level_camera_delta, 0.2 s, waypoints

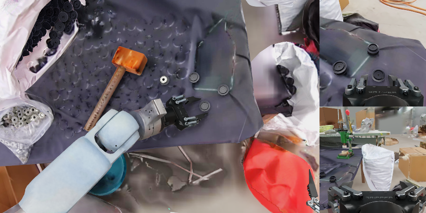R 193 733 -31, -13 23 96, 99 3 13, 103. L -111 860 133, 58 77 28, 44 0 -90, 47. Camera 859, -27 95 15, 96 27 0

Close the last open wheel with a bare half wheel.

L502500500500500500481
